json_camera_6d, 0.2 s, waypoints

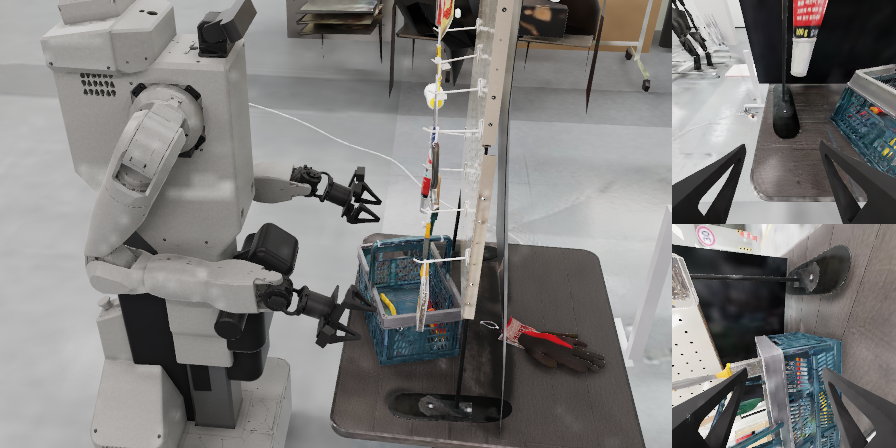R 64 225 1731, 93 34 14, -36 75 55, 89. L 114 -39 2134, 92 37 12, -12 57 -82, 89. Camera 1299, 0 -83 -56
{"right": {"position": [0.064, 0.225, 1.731], "rotation": [-0.084, 0.565, -0.821, -0.362, 0.750, 0.553], "gripper": 0.089}, "left": {"position": [0.114, -0.039, 2.134], "rotation": [0.373, -0.736, -0.564, -0.119, 0.565, -0.816], "gripper": 0.089}}

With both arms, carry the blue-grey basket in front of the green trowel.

{"right": {"position": [0.064, 0.223, 1.732], "rotation": [-0.063, 0.568, -0.821, -0.357, 0.755, 0.550], "gripper": 0.064}, "left": {"position": [0.116, -0.040, 2.129], "rotation": [0.350, -0.724, -0.594, -0.139, 0.588, -0.797], "gripper": 0.066}}
